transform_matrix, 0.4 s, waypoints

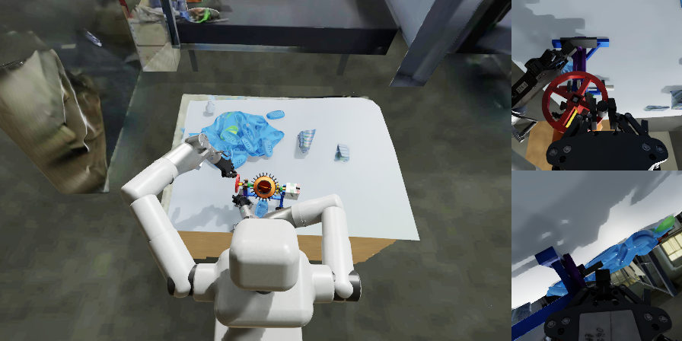R 444 108 50, 78 27 -57, 3 89 46, 0. L 499 134 169, -5 -50 -86, 99 -11 1, 13. Camera -122 19 1243, 51 1 -86, 3 -100 1
right matrix: -0.627 0.026 0.778 0.444 0.376 0.886 0.273 0.108 -0.682 0.464 -0.565 0.050; gripper: 0.000
left matrix: 0.095 0.994 -0.049 0.499 0.858 -0.107 -0.502 0.134 -0.504 0.005 -0.864 0.169; gripper: 0.013

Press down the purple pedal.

right matrix: -0.631 0.027 0.775 0.443 0.370 0.889 0.270 0.107 -0.682 0.458 -0.571 0.055
left matrix: 0.094 0.994 -0.053 0.493 0.858 -0.107 -0.502 0.135 -0.505 0.002 -0.863 0.178; gripper: 0.002
